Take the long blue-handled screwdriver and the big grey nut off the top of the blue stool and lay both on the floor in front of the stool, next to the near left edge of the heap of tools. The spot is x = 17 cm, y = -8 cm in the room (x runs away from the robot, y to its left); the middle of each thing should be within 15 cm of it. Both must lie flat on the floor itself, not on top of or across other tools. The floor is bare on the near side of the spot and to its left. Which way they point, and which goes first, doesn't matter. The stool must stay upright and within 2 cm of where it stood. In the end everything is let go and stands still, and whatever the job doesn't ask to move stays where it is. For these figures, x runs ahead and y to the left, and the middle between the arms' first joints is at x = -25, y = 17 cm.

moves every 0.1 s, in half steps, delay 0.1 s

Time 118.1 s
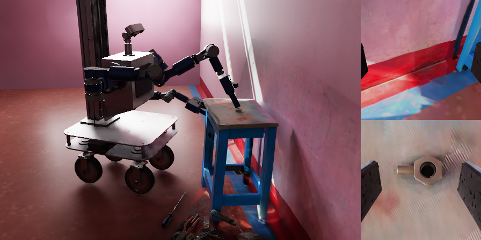C521 R570640670547588500500500400063e472596644 L552694796586539468466499406086e419677846

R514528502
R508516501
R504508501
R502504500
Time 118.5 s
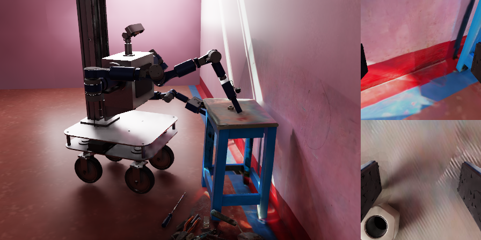C521 R572644670546589501500501400063e472597647 L552694796586539468466499406086e419677846

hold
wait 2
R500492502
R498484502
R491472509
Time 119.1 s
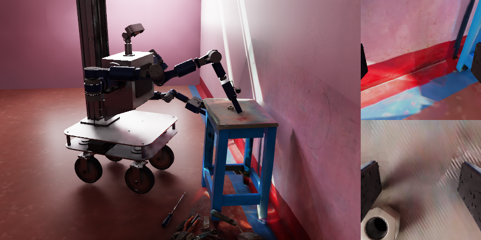C521 R572643671546589501500501400063e472596647 L552694796586539468466499406086e419677846

R486462514
R472472524501502506500
R457484532502506512500
R459496535502506512500
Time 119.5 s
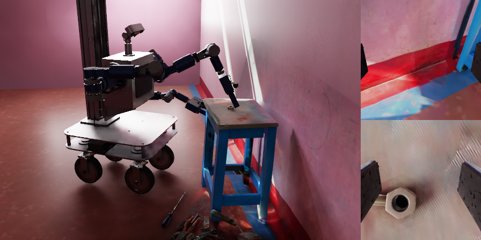C521 R566637675542591500498501400063e471592650 L552694796586539468466499406086e419677846

R463506533501504510500
R483520522501502506500
R501530510
R506528503
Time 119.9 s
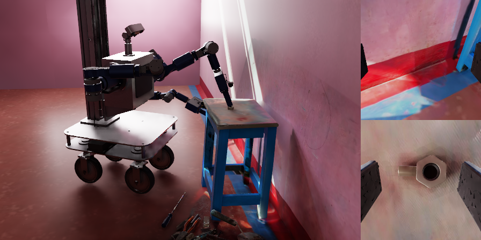C521 R562641681537593501496502400063e471592653 L552694796586539468466499406086e419677846

R508524501
R506514499
R504508499
R502504500
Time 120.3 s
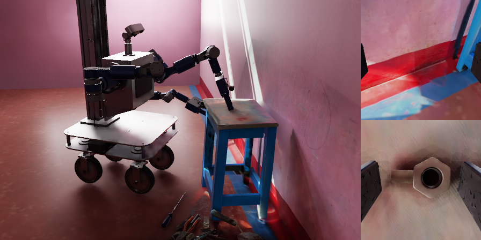C521 R563644680537593500496502400063e472594653 L552694796586539468466499406086e419677846

hold
hold
hold
R500500500500502500460
R500500500500502500460
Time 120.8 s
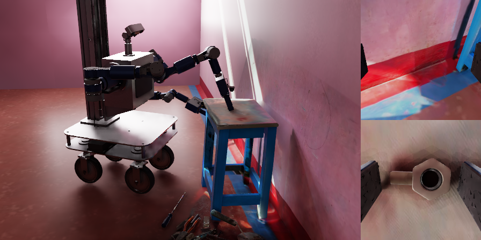C521 R563644680537593500495502400046e472594653 L552694796586539468466499406086e419677846

R500500500500500500460
R500500500500500500460
R500500500500500500460
R498494500
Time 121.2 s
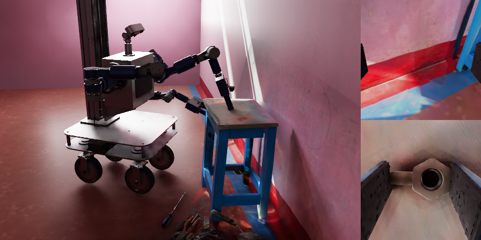C521 R563644680537593500495502400045e472594653 L552694796586539468466499406086e419677846

R494490499
R488478498
R484466498
R470460496
R456458494
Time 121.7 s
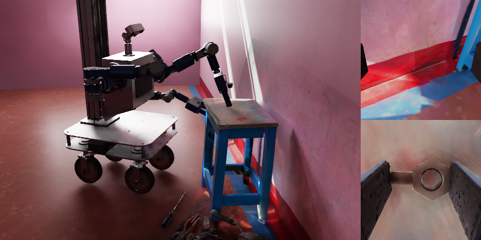C521 R559637680538593501496502400045e472595649 L552694796586539468466499406086e419677846

R435468487
R418478482
R398490478
R385498474
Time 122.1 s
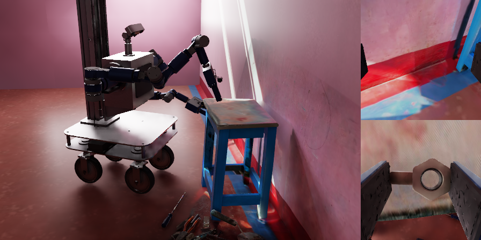C521 R541631678538593501495503400045e471601637 L552694796586539468466499406086e419677846

R387516472
R393526473e488564456
R415548472e485574464
R437568473
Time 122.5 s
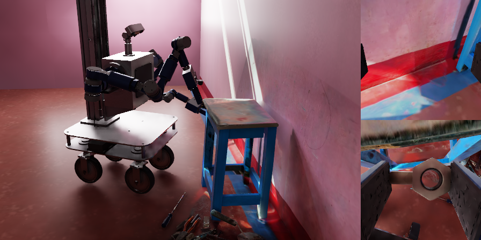C521 R519637672538592501495503400045e467615625 L552694796586539468466499406086e419677846

R459594472
R478614473
R486624472
R485626474
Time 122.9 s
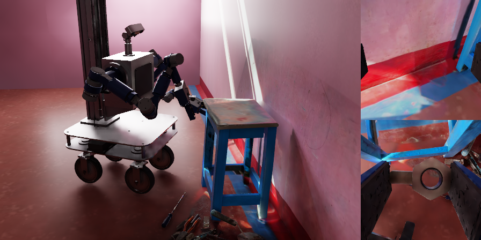C521 R513660666538593501495503400045e459633616 L552694796586539468466499406086e419677846

R487626474
R491626475e434586479
R493628479e435584489
R494630487
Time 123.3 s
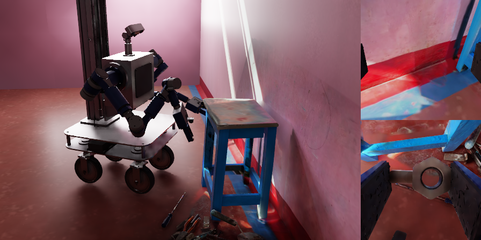C521 R511687661538592501495503400045e446650610 L552694796586539468466499406086e419677846

R497628490
R499630494
R500628498
R502628498e450554525
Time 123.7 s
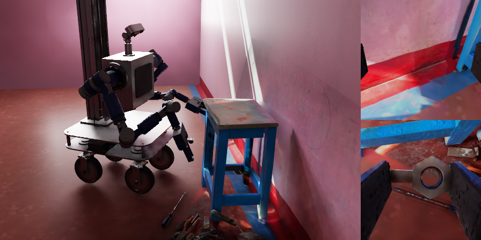C521 R512715660538592501495503400045e434662611 L552694796586539468466499406086e419677846

R502630498e453554532
R502630500
R500626500
R502622498
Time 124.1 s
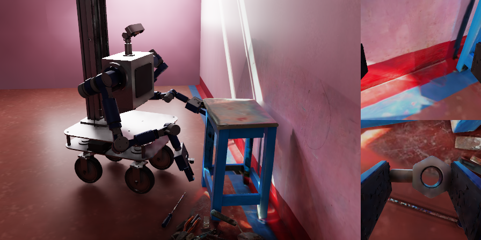C521 R512743659538593500495502400045e426671616 L552694796586539468466499406086e419677846

R502616500
R500610502e483530548
R500598502e489528549
R498588502
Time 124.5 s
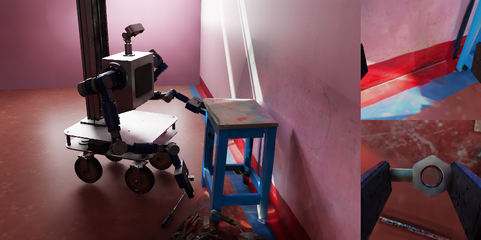C521 R512768659537593500495502400045e423677624 L552694796586539468466499406086e419677846

R500568502
R500552502
R500534502
R500520502
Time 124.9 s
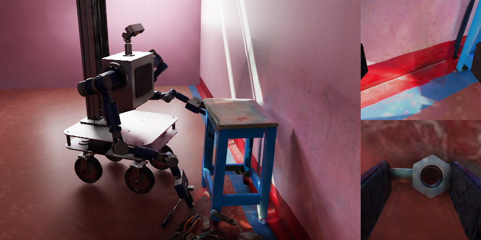C521 R512780659537593500495502400045e423678630 L552694796586539468466499406086e419677846

R500510500
R502504500
hold
hold
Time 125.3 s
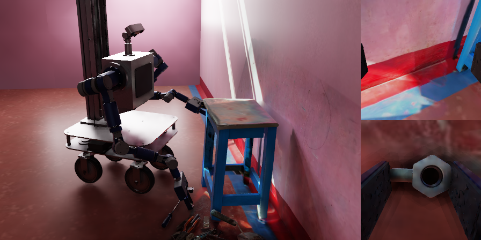C521 R512781659537593500495502400045e423679631 L552694796586539468466499406086e419677846

hold
hold
R500500500500500500522
R500498500500500500522
R498492502500500500513
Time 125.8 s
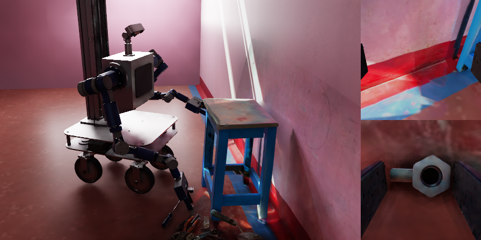C521 R512781659537593500495502400067e423679630 L552694796586539468466499406086e419677846

R494486499
R488466498
R482448499
R476428501500500500519
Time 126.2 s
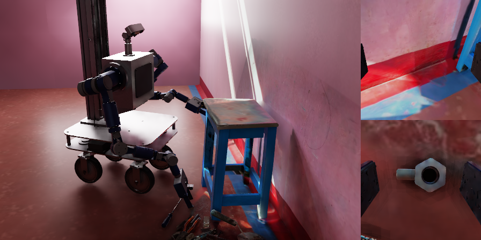C521 R511773659538593500495502400067e421678627 L552694796586539468466499406086e419677846

R472412500500500500519
R472412498500500500505
R472416498e479496475
R480442497e483500490
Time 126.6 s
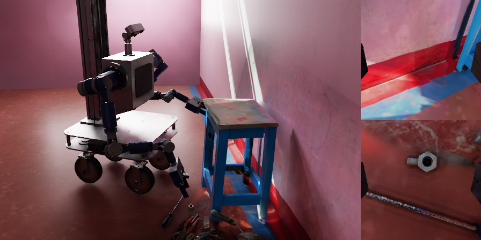C521 R505754659538593500495503400085e416677620 L552694796586539468466499406086e419677846

R488468498
R494486499
hold
hold
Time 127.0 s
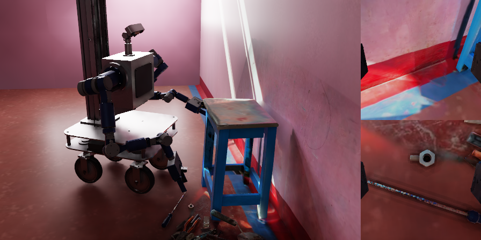C521 R503750659538593501495502400085e415677618 L552694796586539468466499406086e419677846

hold
hold
hold
hold
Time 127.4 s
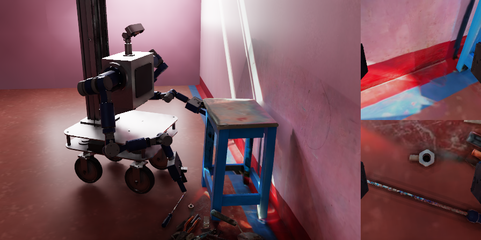C521 R503750659538593501495502400085e415677618 L552694796586539468466499406086e419677846

hold
hold
hold
hold
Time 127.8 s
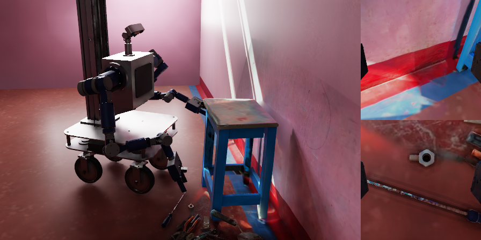C521 R503750659538593501495502400085e415677618 L552694796586539468466499406086e419677846

hold
hold
hold
hold
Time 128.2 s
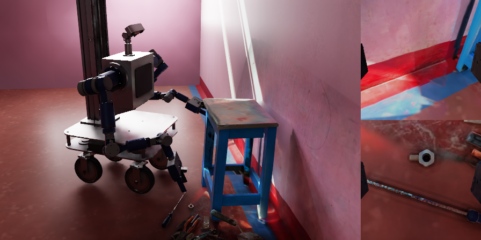C521 R503750659538593501495502400085e415677618 L552694796586539468466499406086e419677846

done
